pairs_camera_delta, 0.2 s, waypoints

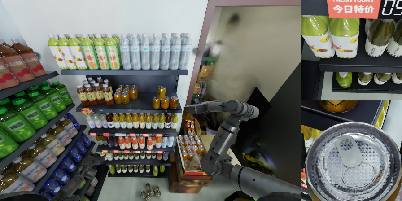R 266 49 715, -26 7 96, 94 -19 27, 57. L -533 582 1083, 0 16 99, 100 -1 0, 96. Base. Camera 539, -1 -83 -56

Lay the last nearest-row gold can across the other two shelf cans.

R: position x=-15 y=-40 z=-23 rotation rx=+0.1 ry=+1.8 rz=+1.5 grip=-41 | L: position x=+0 y=+0 z=+0 | base forward=+0 left=+0 turn_left=+0.0
